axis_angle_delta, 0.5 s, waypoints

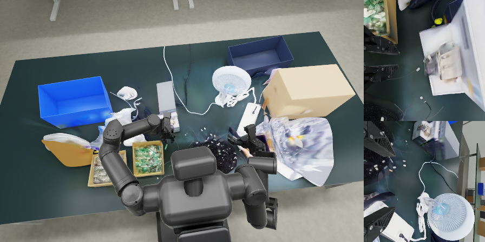R 369 -315 216, 77 25 -59, 30 -95 -2, 108. L 411 96 52, 0 -1 -100, -10 -100 1, 27. Camera -107 40 1351, 45 -3 -89, -11 -99 -2

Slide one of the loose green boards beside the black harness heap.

left position: -0.3 0.7 -2.7; rotation: 0.01 0.00 -1.00 32.1; gripper: 2.7
